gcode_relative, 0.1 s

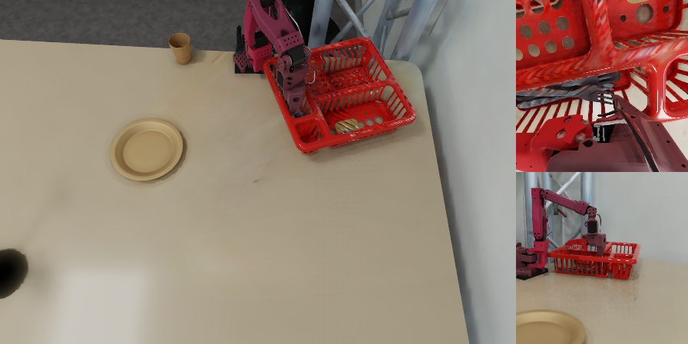R 166 90 45, 6 2 -100, 99 11 6, 112. Camera 694 11 740, -45 0 -89, 0 100 0

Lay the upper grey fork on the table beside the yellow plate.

G91 G1 X1.3 Y0.8 Z-1.4 A0.0 B0.0 C0.0 S112.3
